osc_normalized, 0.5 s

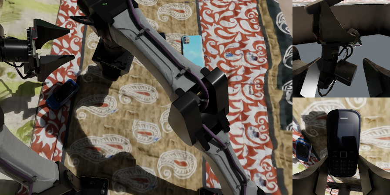R 347 143 98, 18 15 -97, -22 -96 -19, 52. L 357 251 194, 30 -82 -48, 95 32 5, 77. Camera 57 -2 646, 35 6 -94, 8 -100 -4

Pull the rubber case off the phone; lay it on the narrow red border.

[0.021, -0.133, 0.143, 0.221, 0.363, -0.352, 0.76, -0.020, -0.251, -0.118, 0.006, -0.001, -0.214, -0.79]
